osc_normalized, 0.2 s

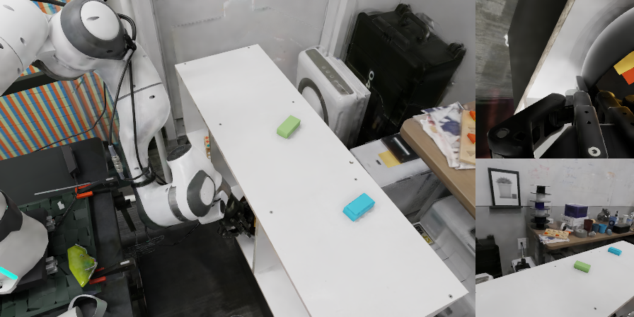R 520 13 50, 41 -30 -86, 85 46 25, 6. Camera 339 -445 974, 20 61 -77, 95 -31 0

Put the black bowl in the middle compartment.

[0.000, 0.000, 0.000, 0.000, 0.000, 0.000, 0.99]
